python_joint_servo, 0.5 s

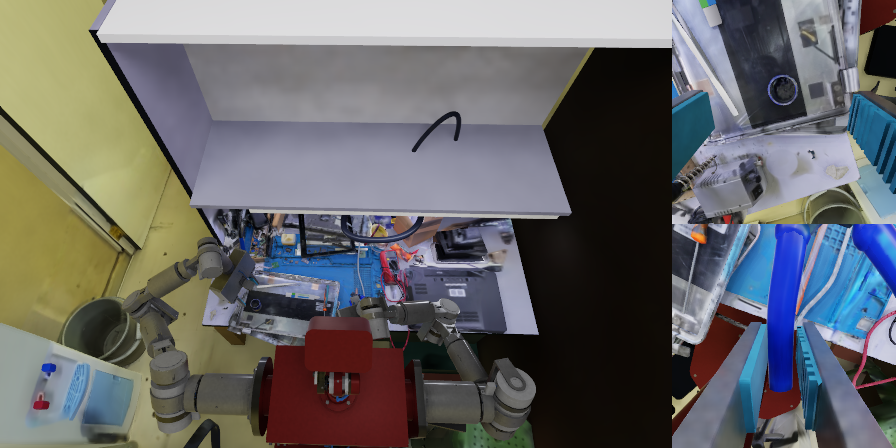R joints 155 -104 17 101 56 -113 -98, 274 -50 126, 17 8 -98, 33 -94 -2, 16. L joints -136 -54 143 -119 -70 104 44, 335 305 160, -6 -16 -98, -93 37 0, 73. Camera -91 -9 1328, 51 3 -86, 3 -100 -1
right.servo_j([2.701, -1.814, 0.289, 1.757, 0.979, -1.969, -1.712])
right.gripper.move(0.016)
left.servo_j([-2.377, -0.940, 2.490, -2.079, -1.214, 1.823, 0.766])
left.gripper.move(0.073)

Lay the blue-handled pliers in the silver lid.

right.servo_j([2.778, -1.876, 0.240, 1.697, 1.079, -1.718, -2.176])
right.gripper.move(0.000)
left.gripper.move(0.074)
